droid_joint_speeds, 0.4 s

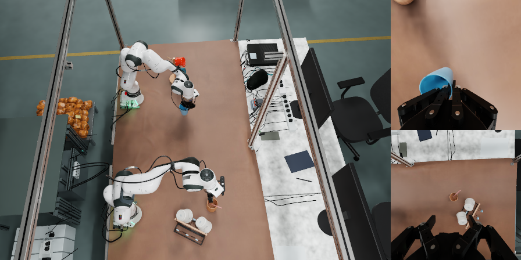R joints 0 -1 -1 -89 2 94 1, 572 -524 492, 11 2 -99, -2 -100 -2, 89. L joints -11 7 -14 -132 2 138 -98, 467 310 131, -2 1 -100, 94 -33 -2, 6. Camera 449 -1000 2271, 3 46 -89, 100 -6 0

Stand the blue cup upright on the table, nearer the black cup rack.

[0.00, 0.00, 0.00, 0.00, 0.00, 0.00, 0.00, 0.00, 0.00, 0.00, 0.01, 0.00, -0.03, 0.00, 0.00, 1.00]
